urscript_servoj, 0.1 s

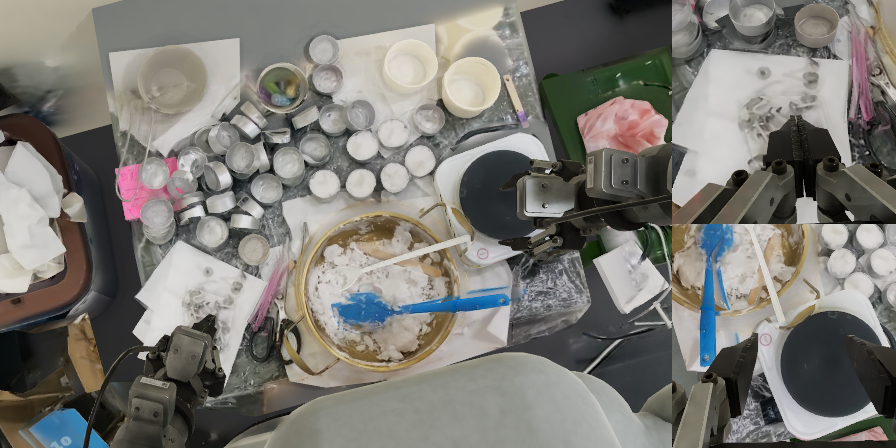R joints -65 -1 -7 127 34 -21 -27, 253 -195 148, 14 46 -88, 97 -24 3, 60. L joints 115 -68 -27 -121 0 22 14, 221 163 32, 57 -30 -77, -47 -88 1, 1. Camera 113 32 1289, 15 -3 -99, -22 -98 0
servoj([-1.1423, -0.0138, -0.1183, 2.2210, 0.5884, -0.3728, -0.4721]) # right
rq_move(103) # right
servoj([2.0124, -1.1924, -0.4798, -2.1197, -0.0080, 0.3844, 0.2508]) # left
rq_move(253) # left

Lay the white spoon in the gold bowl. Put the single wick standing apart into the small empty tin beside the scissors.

rq_move(101) # right
servoj([2.0101, -1.1901, -0.4801, -2.1447, -0.0082, 0.4147, 0.2525]) # left
rq_move(255) # left
